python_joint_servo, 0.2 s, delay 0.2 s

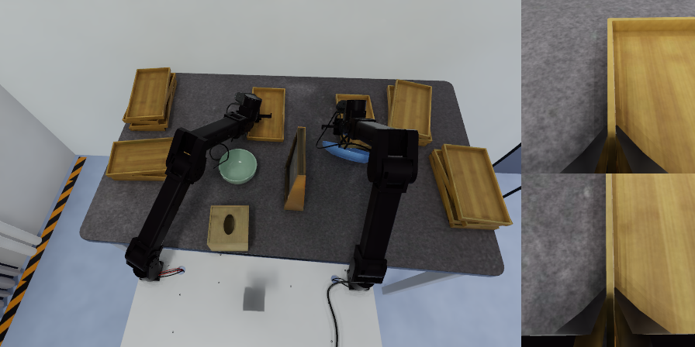R joints -1 126 84 -6 0 0, 555 -308 25, 66 -1 -75, -2 -100 0, 5. L joints -27 151 122 -7 -22 -15, 630 48 19, 82 -1 -57, -2 -100 -1, 5. Camera -135 -31 834, 50 3 -86, 4 -100 -1
right.servo_j([-0.014, 2.202, 1.469, -0.109, 0.007, 0.009])
right.gripper.move(0.005)
left.servo_j([-0.473, 2.641, 2.121, -0.118, -0.376, -0.256])
left.gripper.move(0.005)

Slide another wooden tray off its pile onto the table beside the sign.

right.gripper.move(0.000)
left.servo_j([-0.472, 2.641, 2.124, -0.115, -0.376, -0.255])
left.gripper.move(0.000)
